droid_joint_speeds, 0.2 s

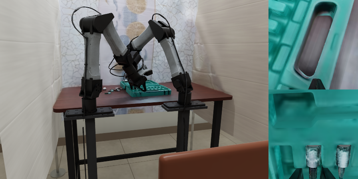R joints 29 117 84 -58 0 29, 328 -48 28, -1 0 -100, 0 -100 0, 18. L joints -50 94 45 -3 13 16, 224 -90 41, 22 -59 -78, -94 -34 0, 0. Camera -862 240 291, 95 -24 -21, -24 -97 0

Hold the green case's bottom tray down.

[-0.01, 0.00, -0.03, 0.06, -0.01, 0.00, 0.82, 0.00, 0.00, -0.01, 0.02, 0.00, 0.00, 1.00]
